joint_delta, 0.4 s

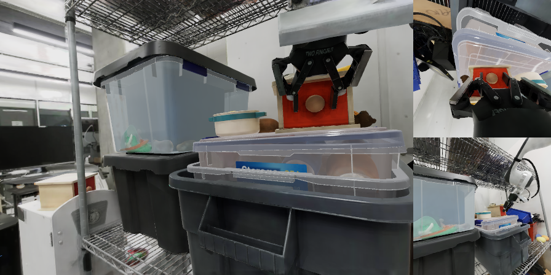R joints 0 12 -17 -111 48 146 -71, 698 -154 303, 58 21 -79, -34 94 0, 59. Camera 273 -242 260, 77 64 -2, 64 -77 -6

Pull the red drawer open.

R496500503499500500499496
